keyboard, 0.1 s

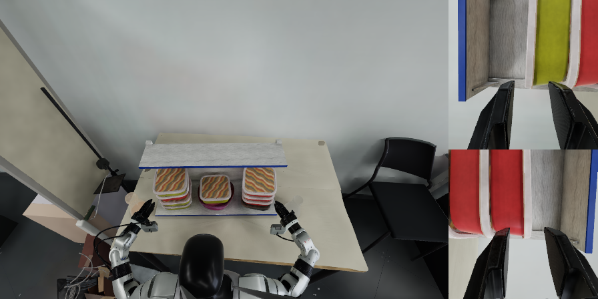R 215 812 385, -48 -2 88, -4 -100 -5, 29. L -327 801 391, 40 -2 91, 2 100 1, 28. Camera 1016, -1 76 65, 100 1 0

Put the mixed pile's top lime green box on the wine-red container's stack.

L> d3 f1 w7
